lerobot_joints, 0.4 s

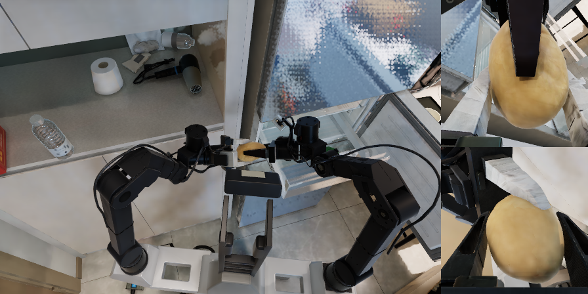R joints 30 100 -53 -24 51 22, 285 -17 410, 9 96 -25, 71 -24 -66, 61. L joints -37 101 -42 -49 -34 54, 285 -13 403, 29 -94 -18, -72 -9 -69, 56. Camera -172 42 1098, 56 4 -83, 8 -100 1
{"right_j1.pos": 30.2, "right_j2.pos": 100.3, "right_j3.pos": -53.2, "right_j4.pos": -23.6, "right_j5.pos": 50.6, "right_j6.pos": 21.7, "right_grip.pos": 61, "left_j1.pos": -37.1, "left_j2.pos": 101.1, "left_j3.pos": -41.9, "left_j4.pos": -48.9, "left_j5.pos": -33.8, "left_j6.pos": 54.4, "left_grip.pos": 55}

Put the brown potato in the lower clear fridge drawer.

{"right_j1.pos": 29.9, "right_j2.pos": 100.7, "right_j3.pos": -53.6, "right_j4.pos": -23.2, "right_j5.pos": 50.1, "right_j6.pos": 22.0, "right_grip.pos": 20, "left_j1.pos": -36.9, "left_j2.pos": 100.9, "left_j3.pos": -41.6, "left_j4.pos": -49.2, "left_j5.pos": -33.0, "left_j6.pos": 54.4, "left_grip.pos": 22}
